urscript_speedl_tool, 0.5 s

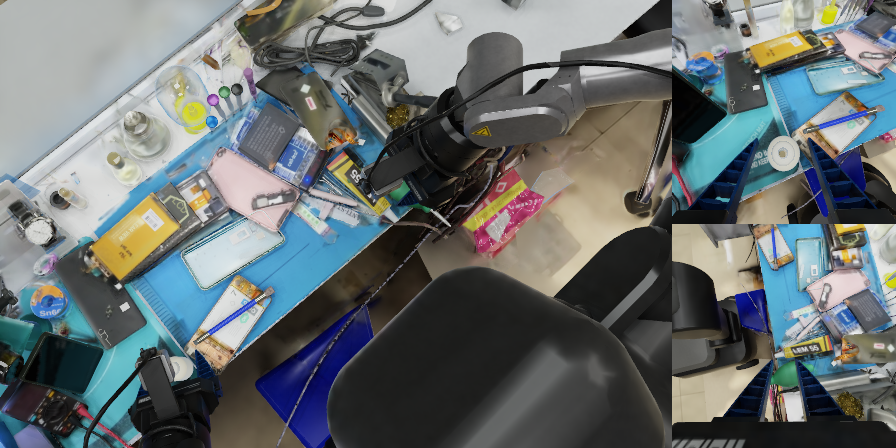R 88 1036 253, -34 92 -21, -52 0 86, 32. L -243 1115 0, -23 71 67, 94 0 33, 68. Camera 1157, 0 98 19, 100 0 0

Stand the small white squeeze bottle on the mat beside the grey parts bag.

speedl(in_tool([0.000, 0.000, 0.000, 0.00, 0.00, 0.00]), a=5) # right
rq_move(174) # right
speedl(in_tool([0.001, 0.002, 0.001, 0.00, 0.00, 0.00]), a=5) # left
rq_move(255) # left
